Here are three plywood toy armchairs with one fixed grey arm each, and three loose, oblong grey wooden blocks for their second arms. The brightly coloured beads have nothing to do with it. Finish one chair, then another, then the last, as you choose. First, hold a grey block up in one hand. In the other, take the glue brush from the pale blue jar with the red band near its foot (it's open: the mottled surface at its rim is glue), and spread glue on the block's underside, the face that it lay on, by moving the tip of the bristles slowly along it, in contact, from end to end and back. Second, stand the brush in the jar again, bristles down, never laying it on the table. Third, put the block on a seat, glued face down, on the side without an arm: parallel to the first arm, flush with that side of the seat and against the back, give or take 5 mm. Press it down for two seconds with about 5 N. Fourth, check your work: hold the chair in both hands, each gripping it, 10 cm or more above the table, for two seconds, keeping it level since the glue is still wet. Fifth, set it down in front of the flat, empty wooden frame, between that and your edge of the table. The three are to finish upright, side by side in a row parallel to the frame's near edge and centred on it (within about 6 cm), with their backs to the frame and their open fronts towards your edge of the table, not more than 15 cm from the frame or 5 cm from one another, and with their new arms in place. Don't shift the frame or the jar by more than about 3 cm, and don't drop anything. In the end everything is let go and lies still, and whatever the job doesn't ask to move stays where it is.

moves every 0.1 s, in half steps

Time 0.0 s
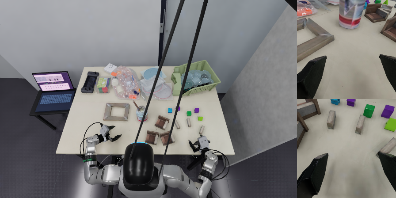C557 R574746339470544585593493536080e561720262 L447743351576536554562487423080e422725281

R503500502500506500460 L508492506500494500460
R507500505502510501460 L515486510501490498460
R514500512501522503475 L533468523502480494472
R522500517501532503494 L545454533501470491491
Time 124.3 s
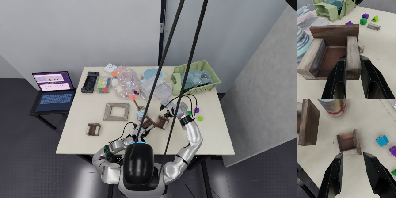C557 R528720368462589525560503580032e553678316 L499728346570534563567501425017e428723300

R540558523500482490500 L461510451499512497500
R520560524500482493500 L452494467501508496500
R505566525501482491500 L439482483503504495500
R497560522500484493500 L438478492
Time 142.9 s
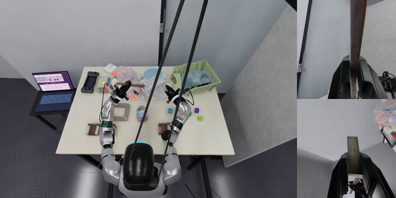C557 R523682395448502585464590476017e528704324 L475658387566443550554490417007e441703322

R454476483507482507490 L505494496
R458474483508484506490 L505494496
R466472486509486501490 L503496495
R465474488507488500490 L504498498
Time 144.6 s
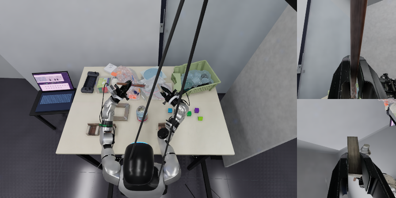C557 R516680391437492577454584471017e521700325 L476657387566443549554491416007e441703323

R479478495508496491490
R480478494508496491490
R480478494508496491490
R480478494508498491490
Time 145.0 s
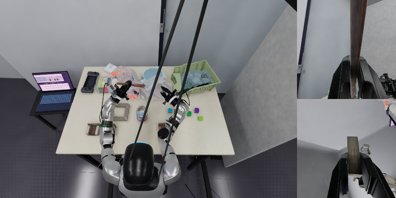C557 R516680391436492577455584471017e522700325 L476657387566443549554491416007e441702323

R480478494508498491490 L507494500497504501493
R481478492508496491490 L516488501496506499493
R481480492506496492490 L534482506494510498493
R480478491506496492490 L546478510492514494493
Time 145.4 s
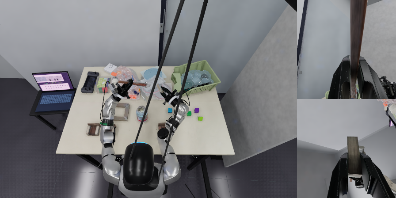C557 R516680391437493577455585471017e521700325 L479654387568443547552491415007e442700324

R481476492507496493490e483476503 L551488513491514496493
R480476491510496492490e483472503 L547500513491510496493
R479484495507496490490 L536512510494506498493
R479490498504496491490 L528514505
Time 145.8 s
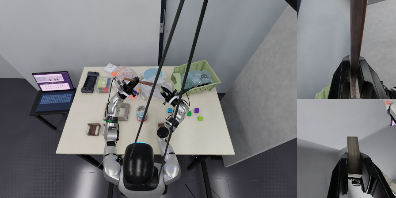C557 R516680391437491577454584472017e520697326 L487653389569444545546486412008e448697326

R478484500507496490490 L517510500
R477480501507496490490 L516506494
R475480505507496490490e496480502 L517508490
R474482506507496490490e496478502 L518508488
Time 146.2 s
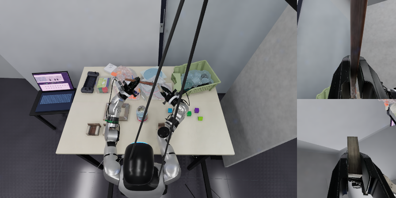C557 R516680392437492577454584471017e520697326 L488653389568443546547486413007e448698326

R474482506507496490490 L517506485
R472480505508496488490 L516506487
R472478505508496488490 L515506486
R472478505510494490490 L515506486
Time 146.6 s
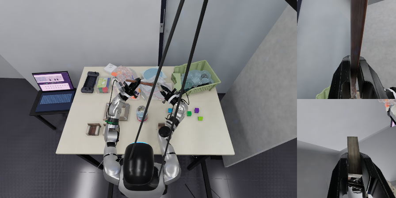C557 R516680394437492578454584472017e521695326 L489653387568443546548487413007e447699325

R472478505508494488490 L515506486497506501493
R472482505507494490490 L515506486497506501493
R471484504507496490490 L515508486496506499493
R469484506507496490490 L515508486496506499493
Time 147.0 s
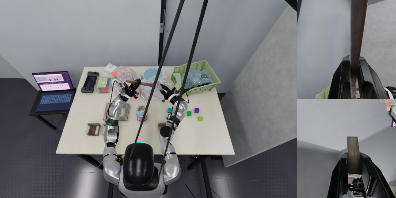C557 R515680396438491578453584472017e523695326 L489652385568443546548487413007e446701325

R471484507507496490490 L516506484497506501493
R469486506505494489490 L515506486496506502493
R469486506505494489490 L513506485497506501493
R469486506505494489490 L513506485496506499493
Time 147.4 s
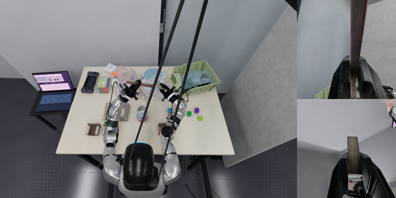C557 R514680397438491578454584472017e525695326 L490652383568443546548488413007e446702324

R472486502505494489490 L513506487496506499493
R471486500507494490490 L511506491496508499493
R475486495507494490490 L509508497497508501493
R475486490507494490490 L510510500497506501493
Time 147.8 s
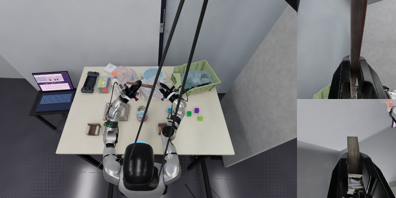C557 R514680398437491577454584472017e526695326 L490652382569443545547488413007e445702324

R477484487507496490490 L507512507
R478482483507496490490 L508510510
R478478483507494490490 L505510513
R479474481508494491490 L504510515
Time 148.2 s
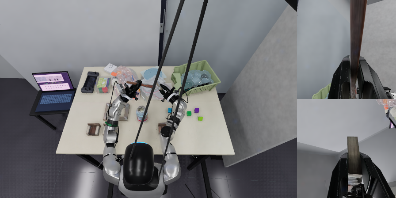C557 R514682397437493578455584471017e524695326 L490652383569443544546487412008e446701325

R480472484510494492490 L503512514
R481472482510494492490 L503512514
R481470482510494492490 L504512512
R481468482510496492490 L503510514
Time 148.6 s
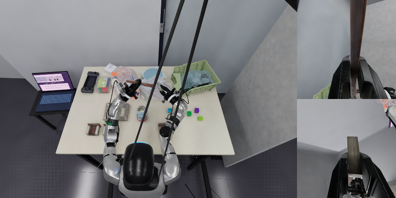C557 R515682395437493577455584470017e523696326 L490652385569443544546487412007e447700325

R481470482510496492490 L503510514
R482470483510496492490 L503510514
R482470483510496492490 L503512514
R482470483510496492490 L503510514
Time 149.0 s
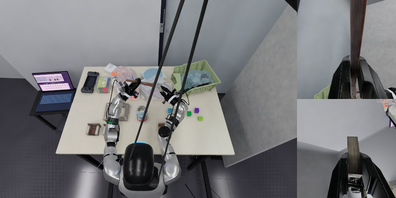C557 R515681393437493577454584470017e521695326 L489653387569443545546487412007e448699325

R482470483511494491490 L503510514
R482470483511494491490 L504510512
R482470483510496490490e486478500 L502510511
R482468483510496492490e483476500 L504510512
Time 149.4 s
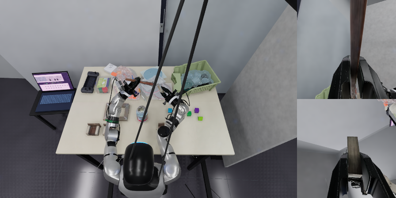C557 R516680391437492577454584471017e520695326 L488653388569443545546487412007e449697326

R481474485508496491490 L499508512
R481478485507496490490 L495508511
R482476488508496488490 L481500506494500501493
R482474490510496490490 L467490502493498503493
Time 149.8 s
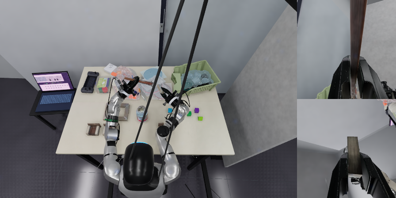C557 R516680389436493577455584471017e518693326 L486653391569445546547486413007e448695326

R483476493508496491490 L466494496489494505493
R483474496508496491490 L472498491484490506493
R483474496508498491490 L487514491476486510493
R483476496508498491490 L496526492472482512493
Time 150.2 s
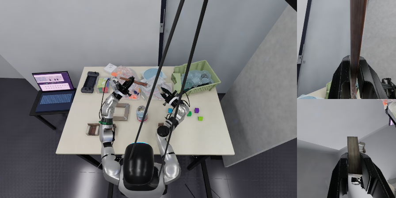C557 R516680389436493577455584471017e518693326 L480654390567455559556480420007e441697324

R485476494508498491490 L503534492468480515493
R483476496508496491490e496482499 L503536492468478515493
R482476495508496491490e496480499 L503536492467476516493
R483480496508496488490 L500538493468478515493
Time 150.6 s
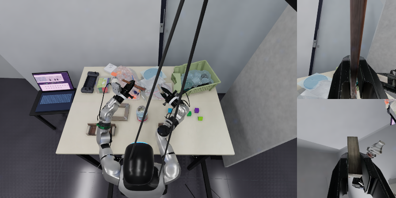C557 R516679389436491577454584471017e518691326 L480660390561474575570473434007e438699322

R483482496507498490490 L499528494477486509493
R483480496507498490490 L497526498481488506493
R485478497507498490490 L496524499481486506493
R485478497508498488490 L496522499481486506493
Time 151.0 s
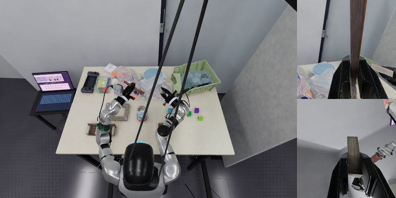C557 R516680389436492577454584471017e518691326 L480665389555488583578471444007e437698322

R483478496508498488490 L497518498484488506493
R486476495508498488490 L498518496484490506493
R485478494507496490490 L501520496484490506493
R483478496507496490490 L502516497485492504493
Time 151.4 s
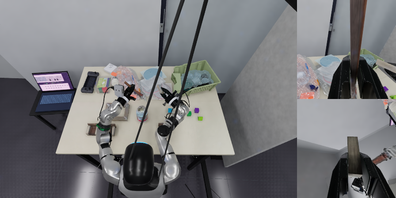C557 R516680389436492577454584471017e518691326 L479668389548498587583470453007e438697322

R486476495508498491490 L501510498492496502493
R486476495508498491490 L501506498
R486476495508498491490 L500504500e509506504
R485474497508498491490 L500504500
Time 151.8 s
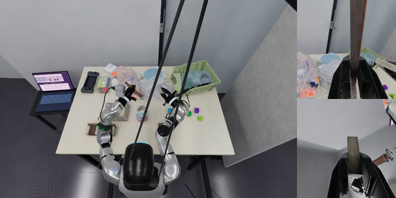C557 R516680389436492577454584471017e518691326 L480668388548500588583470454007e439697323

R485474497510498490490 L499506502
R485476497510498490490 L496506502
R485476494508496488490 L499506502
R485478494507496490490 L498506503
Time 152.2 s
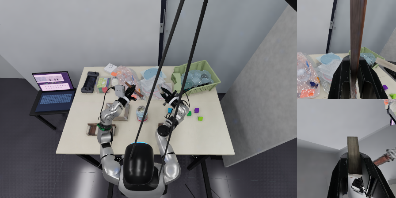C557 R516680389436492577454584471017e518691326 L480668388548500588584470454007e439697323

R486478495507498490490 L498506503
R485476497508498491490 L499506502
R485476497508498491490 L498506503
R483476496508496491490 L499506502
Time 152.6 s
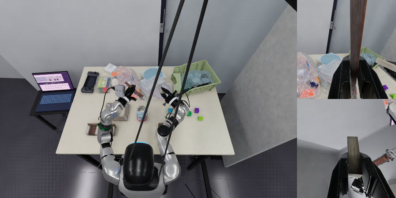C557 R516680389437492577454584471017e518691326 L480668388548499588584470454007e439697323

R483476496507496490490 L499506502
R483476496507498490490 L499506502
R486478495507498490490 L499506502
R486478495508498488490 L499506502
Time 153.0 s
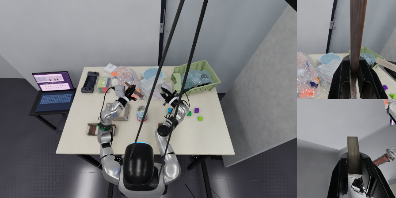C557 R516680389437492577454584471017e518691326 L480668388548500588584470454008e439697323

R483478496508496488490 L498506503
R486476495508498488490 L499504502
R486478495508498488490
R486478495507498490490
R483478496507498490490
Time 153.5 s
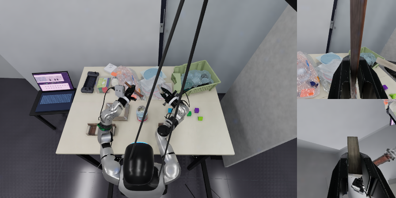C557 R516680389436492577454584471017e518691326 L480668388548500588583469454008e439697323

R485478497507498490490
R483476496508496488490
R483476496508496488490
R486476495508498488490
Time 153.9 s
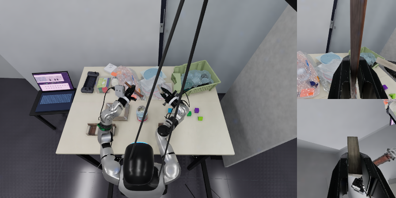C557 R516680389436492577454584471017e518691326 L480668388548500588583469454008e439697323

R486478495508498488490
R486478495508498488490
R483478496508496488490
R483478496507498490490
R485488497510496485490 L498506499496496502493
R488498497512496479490 L498510499492494504493
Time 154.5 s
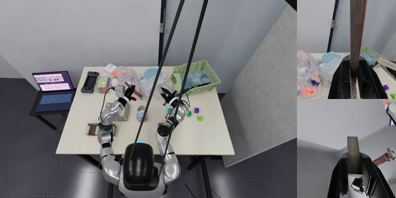C557 R516681389436492577455585471017e519692326 L479670389546502589585469457008e440697323

R490522500516494465490 L499520497482488509493
R492538502519494457490 L503524495477484513493
R490552500522494450490 L502532497471480514493
R483556500523490445490 L499538497470478516493
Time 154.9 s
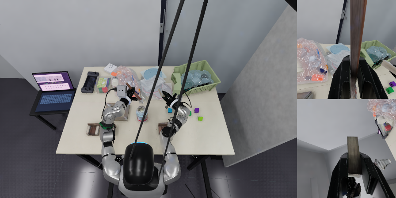C557 R518692390435499576473594478017e525699326 L478674389534518592591471472008e443695325

R482556498523490445490 L501540496474482514493
R480556494521490444490 L501542496479486513493
R476552486520492446490 L502540497490494508493
R481548482520494446490 L504538498495498504493
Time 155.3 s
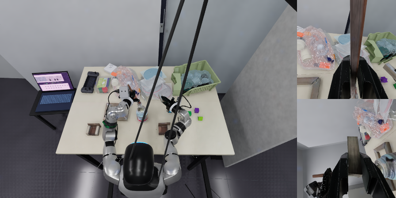C557 R519703389434510575497599485017e531705324 L478681389525530592595473483007e446695326

R481538475520496446490e490544483 L504538498
R477534470520496446490e484546482 L505534496
R472518466523496448490 L504542498
R473514465525496449490 L507550497
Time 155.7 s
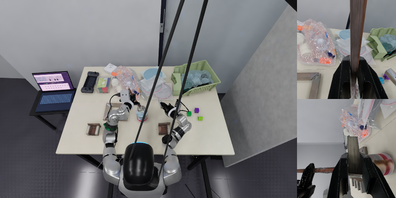C557 R518715383441524577528596492017e528715319 L478691388525532591595473484007e445703324

R476518464523498448490 L508560498
R474518463522496450490 L511566498
R471498475520494463490 L510542500506502502493
R471496475519492465490 L512544501
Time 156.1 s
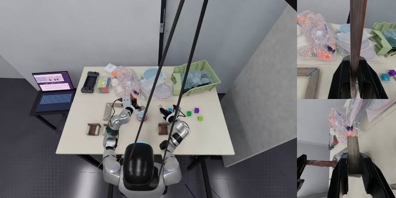C557 R519721378449532580549587496017e526722315 L478702388525532591595473483008e443711321

R470506470520492460490e502536465 L515554503
R473504476515494467490e507532468 L512542501
R470500477516494465490 L513536502
R470500472517494461490 L515546503
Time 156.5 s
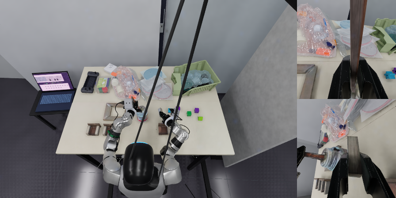C557 R519725373458537583566575500017e528728308 L480712389525531592595473483007e443716318

R475514461517496454490 L515548503
R475514461517494451490e515532450 L512532503
R475512461517496451490e523530445 L506514502502500501531
R473508462517494454490 L503506499502500501531
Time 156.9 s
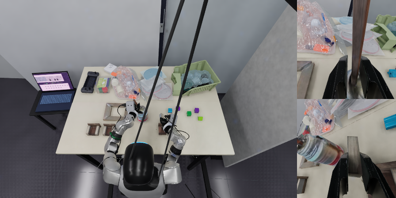C557 R521732366472544585585552501017e530734298 L481718389525531592595474483024e444720316

R471508461516494455490 L499494484502502501522
R475510461516496455490 L494488469
R478508465515496460490e527512450 L492480451
R478502473514496469490e527506460 L493478447
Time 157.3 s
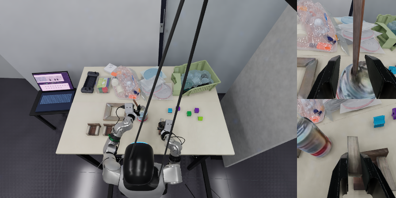C557 R521736360485546588595530501017e534737289 L480717385524531592595475484037e442721314

R473498479511494476490 L493480449e494516484
R474498482508496484490 L495484458e497514486
R479496488507496490490 L498488472
R481498485508496488490 L500492476
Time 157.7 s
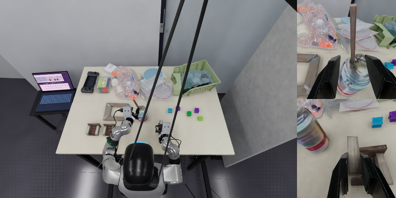C557 R520737357491544589599517502017e537737285 L478714378525530592595474483037e441723311

R484502482507496486490 L499498477
R482502480507496486490 L499500477
R480500484506496487490 L499500480
R481498485505496489490 L501500481
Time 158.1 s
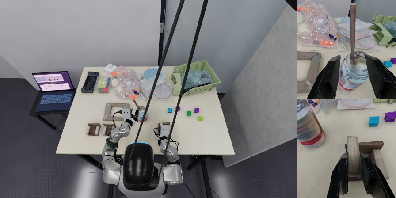C557 R520739355495544590600508502017e538737282 L477713375525530592595474483037e440724310

R481500485505496489490e516496487 L502500487
R484502484506496487490e517496485 L503502492
R480500486506496495490 L502502497
R480498491 L502502497
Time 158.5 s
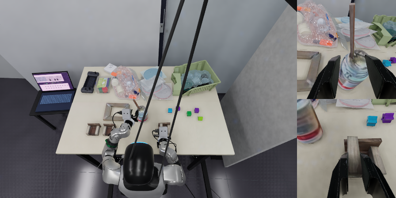C557 R520740353498542591600500502017e541737280 L477713374525529592595474483037e440725310

R482492495 L502502497
R485492494 L502502497
R485494494 L502502497
R485494494 L502502497
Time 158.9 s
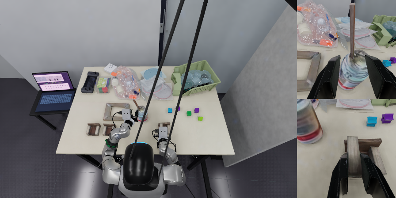C557 R520740353499542591600500502017e541737279 L477713374525529592595474483037e440725310

R485494494 L502502497
R485494494 L502502497
R483494496 L502502497
R483492496
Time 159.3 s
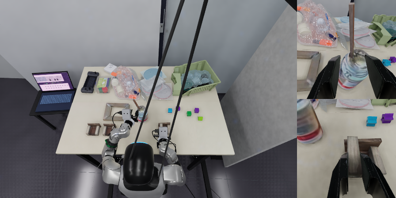C557 R520740353499542591600500502017e541737279 L477713374525530592595474482037e440724309

R483494496
R483494496
R483492496
R483494496
R480500494503494502490
R476508493502494504490
R473528496502496504490
R473540501504494505490
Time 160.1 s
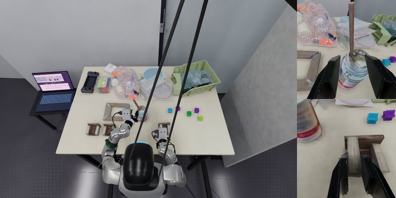C557 R520744353499542591600500501017e542736277 L477713374525530592595474482037e440725309

R476528500505494503490
R479522503505494503490
R479520503504496505490
R481520499
